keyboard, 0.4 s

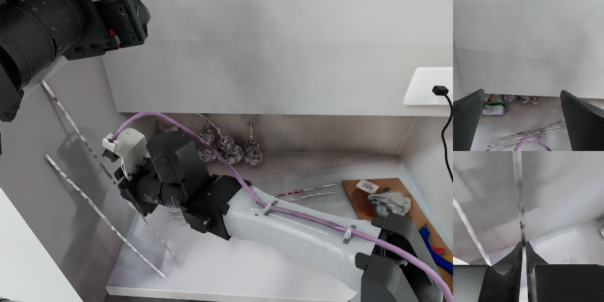R -203 450 398, -85 29 44, 43 -8 90, 4. L -149 118 404, 14 -6 99, 97 -21 -15, 87. Camera 720, 0 65 76, 100 0 0

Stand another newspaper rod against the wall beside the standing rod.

R> x4
